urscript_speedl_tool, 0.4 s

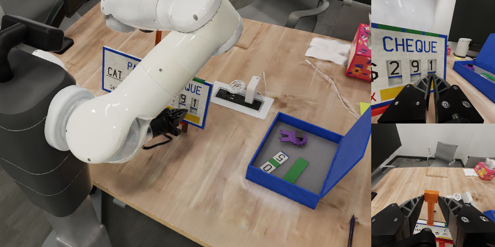R -85 659 1006, 27 63 73, 93 2 -36, 30. L -4 885 845, 75 20 63, 65 -11 -75, 0. Camera 1009, 0 74 67, 100 0 0

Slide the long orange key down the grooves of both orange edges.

speedl(in_tool([-0.112, -0.003, 0.045, 0.00, 0.00, 0.00]), a=5) # right
rq_move(255) # right
speedl(in_tool([-0.010, 0.010, 0.010, 0.00, 0.00, 0.00]), a=5) # left
rq_move(255) # left
